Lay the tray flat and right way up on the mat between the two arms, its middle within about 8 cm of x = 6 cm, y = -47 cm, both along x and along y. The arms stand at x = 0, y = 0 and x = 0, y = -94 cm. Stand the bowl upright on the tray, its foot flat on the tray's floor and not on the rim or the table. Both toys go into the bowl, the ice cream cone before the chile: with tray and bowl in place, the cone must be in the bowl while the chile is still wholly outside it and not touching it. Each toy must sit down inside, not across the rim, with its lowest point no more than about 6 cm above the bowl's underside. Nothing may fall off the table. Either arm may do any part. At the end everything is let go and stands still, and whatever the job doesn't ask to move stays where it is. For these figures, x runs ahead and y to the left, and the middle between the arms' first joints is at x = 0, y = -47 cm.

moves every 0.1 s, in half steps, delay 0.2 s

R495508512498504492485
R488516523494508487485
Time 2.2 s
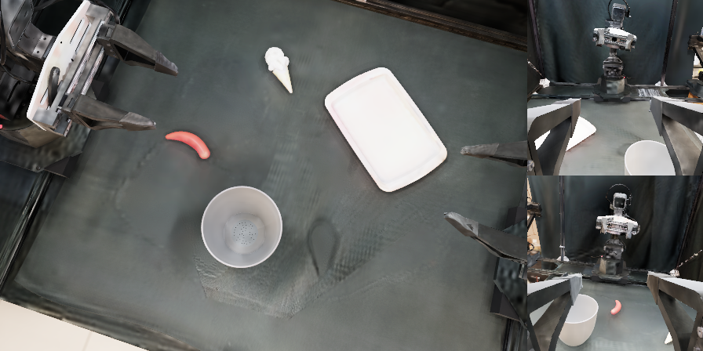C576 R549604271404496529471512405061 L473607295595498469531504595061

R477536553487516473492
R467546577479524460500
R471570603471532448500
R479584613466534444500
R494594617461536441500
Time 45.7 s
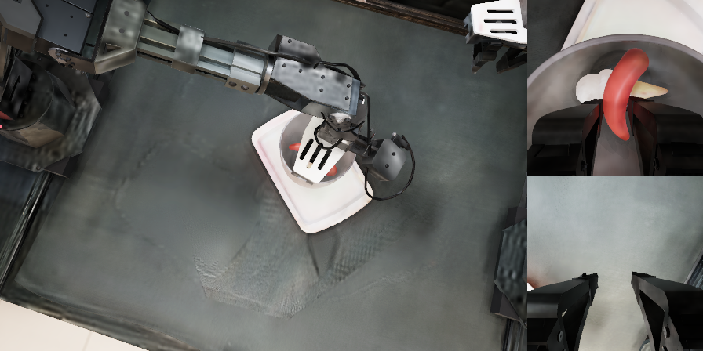C576 R587647326499600500400499503030 L522672299500600500549500587019

hold
hold
L500500500500500500514
L500500500500500500512
L500500500500500500510
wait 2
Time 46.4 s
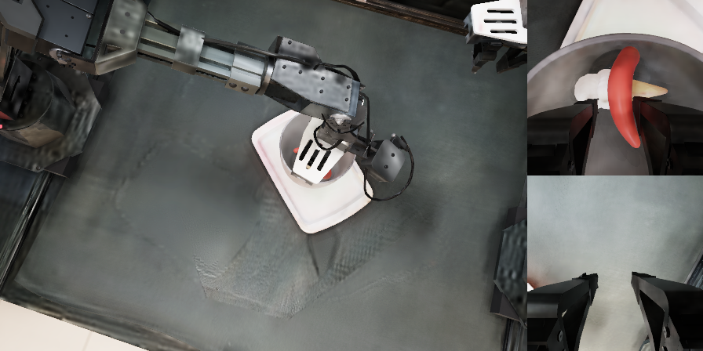C576 R587647326499600500400499503030 L522673299500600500549500587030

hold
L500480500
L500462500
L491414505
L487368510
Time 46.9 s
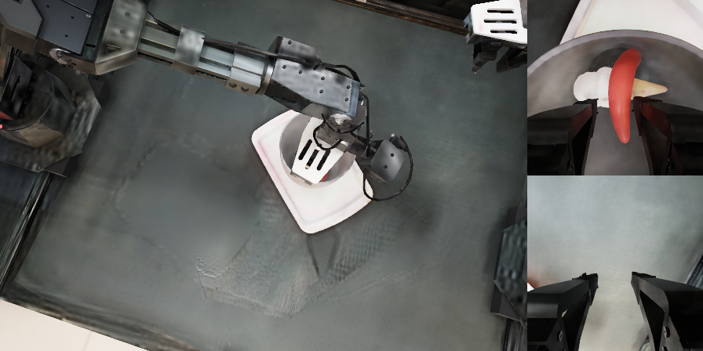C576 R587647326499600500400499503030 L521672299498600500549501587030

L446354527498500492500
L405366544498500492500
L380394558498500494500
L374418566
L407458552
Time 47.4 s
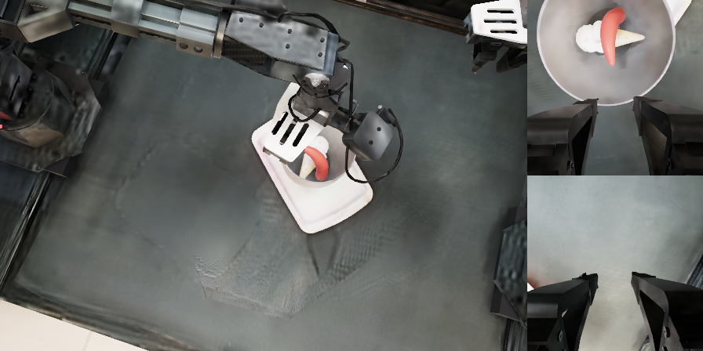C576 R587647326499600500400499503030 L509650302498600501550501587030

L436490537
L471504520
L491500511
L499498509
L502496508
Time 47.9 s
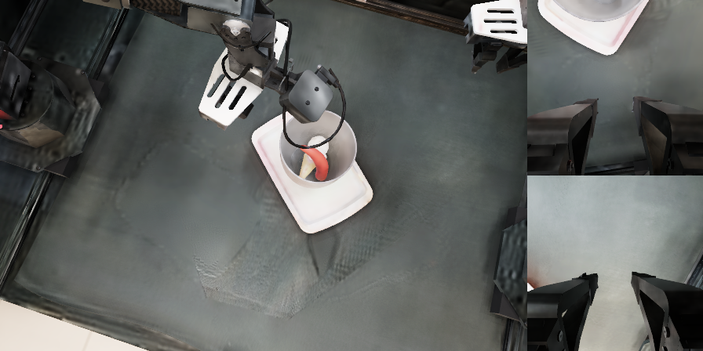C576 R587647326499600500400499503030 L492644310498600500550500587030

L502494508
L502494508
L502496506
L504496505
hold
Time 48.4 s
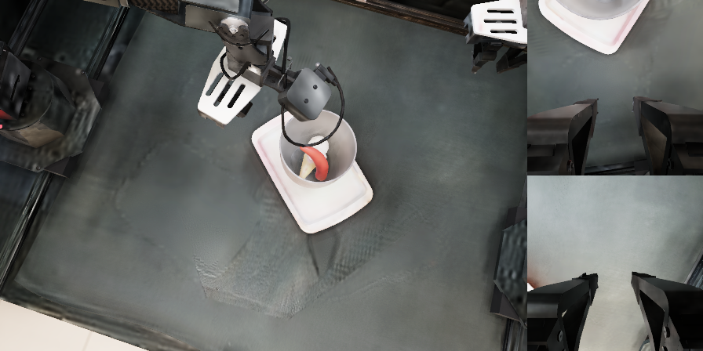C576 R587647326499600500400499503030 L492644310499600500549500587030

hold
hold
hold
hold
hold
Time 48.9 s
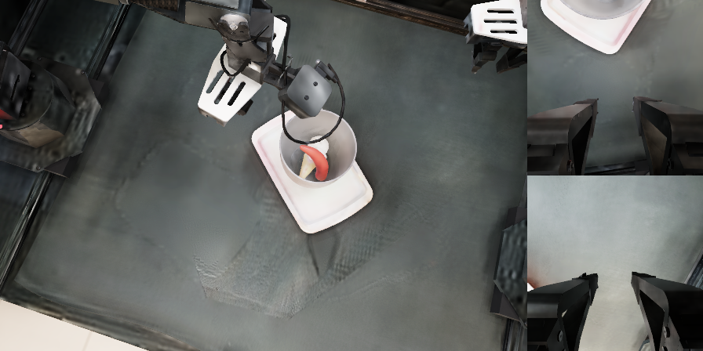C576 R587647326499600500400499503030 L492644311499600500549500587030

hold
hold
hold
hold
hold
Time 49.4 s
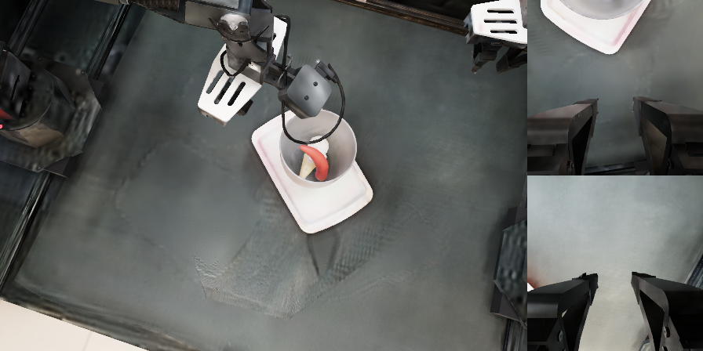C576 R587647326499600500400499503030 L492644311499600500549501587030

hold
hold
hold
hold
hold
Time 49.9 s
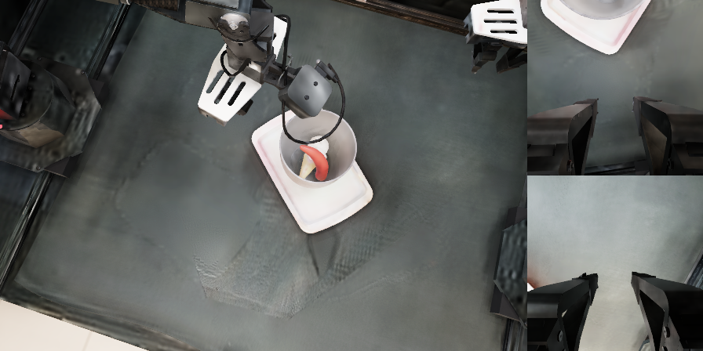C576 R587647326499600500400499503030 L492644311499600500549500587030

done
